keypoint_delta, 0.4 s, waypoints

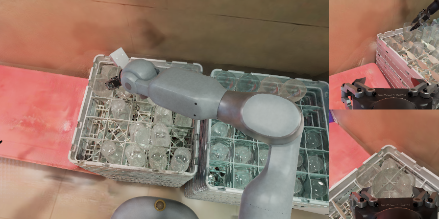R -178 791 448, -36 81 46, 79 0 61, 88. L -560 723 206, 52 59 62, 79 -5 -62, 101. Camera 1667, 0 93 37, 100 0 0

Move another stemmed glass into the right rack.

R504411507510500511487499493
